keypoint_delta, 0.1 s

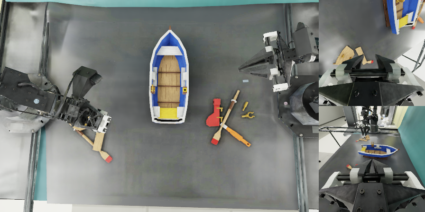R 208 641 217, -93 34 -11, -12 -2 99, 2. L -195 727 84, 39 92 -10, 84 -39 -37, 40. Camera 816, -3 98 18, 100 3 0

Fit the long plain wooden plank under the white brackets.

R500500500500500495499500504 L506499485472520504454506498
